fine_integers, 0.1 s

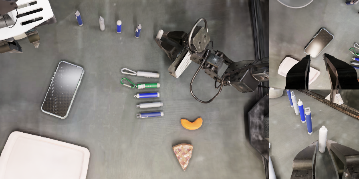R 255 -124 32, 55 75 -36, 81 -59 0, 13. L 167 184 200, 0 2 -100, 38 -93 -2, 25. Camera -3 1 701, 16 -7 -98, 0 -100 7
25458,-12390,3163,-19917,-10138,-13764,1269,16671,18360,19950,-30653,-5982,-46,2514

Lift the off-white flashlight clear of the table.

25331,-12328,3353,-19818,-10149,-13737,0,16660,18344,19959,-30658,-5977,-41,2610
